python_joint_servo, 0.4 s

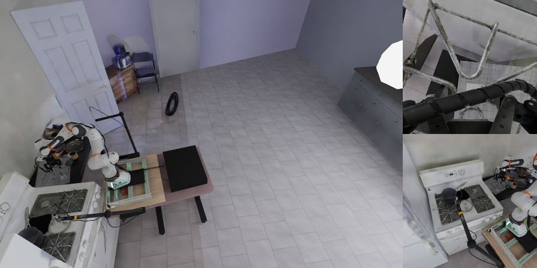R joints -79 46 59 -106 -28 117 -113, 534 -230 33, -9 27 -96, 97 24 -2, 70. Camera -526 1364 1767, -19 -69 -70, -96 26 0
arm.servo_j([-1.376, 0.796, 1.030, -1.847, -0.493, 2.047, -1.969])
arm.gripper.move(0.070)

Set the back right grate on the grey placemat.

arm.servo_j([-1.220, 1.009, 0.855, -1.717, -0.637, 2.186, -1.969])
arm.gripper.move(0.055)
